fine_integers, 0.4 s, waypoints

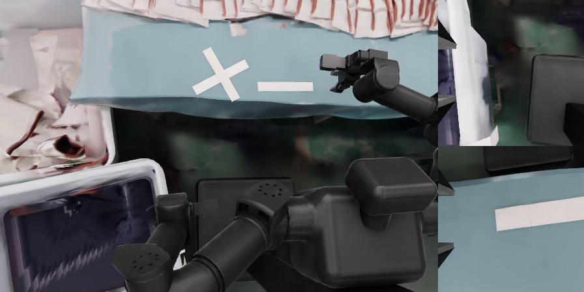R 452 -163 83, 0 0 -100, 99 -11 0, 54. L 5 425 44, -2 0 -100, -100 -8 2, 54. Camera 73 447 1149, 13 -16 -98, -2 -99 16
45184,-16341,8302,23441,20885,-38,5393,518,42538,4372,22979,-21215,-277,5382

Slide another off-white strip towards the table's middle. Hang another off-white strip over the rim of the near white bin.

44808,-27682,9690,24817,19282,-40,5445,12354,38849,5091,22069,-22421,-20,5412
